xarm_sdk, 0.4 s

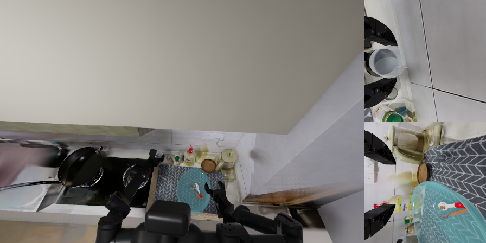R 402 -277 222, 81 15 -57, -18 98 0, 85. L 667 161 124, 80 -19 -57, -23 -97 0, 70. Camera -42 -32 1411, 65 0 -76, 4 -100 3
right.set_servo_cartesian([401.9, -276.7, 221.8, 179.9, 55.1, -169.8])
right.set_gripper_position(689)
left.set_servo_cartesian([666.8, 161.4, 123.6, -180.0, -55.2, -13.5])
left.set_gripper_position(569)

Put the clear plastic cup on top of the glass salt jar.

right.set_servo_cartesian([402.0, -276.6, 221.9, 179.8, 55.1, -169.9])
right.set_gripper_position(694)
left.set_servo_cartesian([666.3, 158.3, 122.5, -179.9, -55.2, -13.8])
left.set_gripper_position(517)
